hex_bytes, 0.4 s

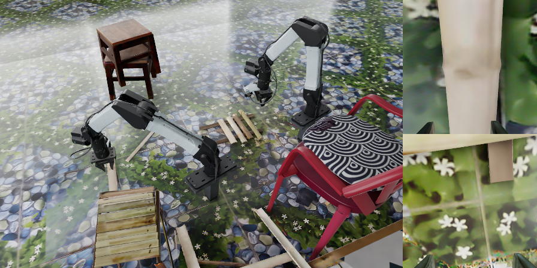R 299 925 1197, 1 100 0, -24 1 97, 45. L -423 999 821, 2 100 -1, 96 -2 28, 31. Camera 1049, -1 70 72, 100 1 0

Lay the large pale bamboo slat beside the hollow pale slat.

8008008008008008008827F88228AA7F68027E45D4
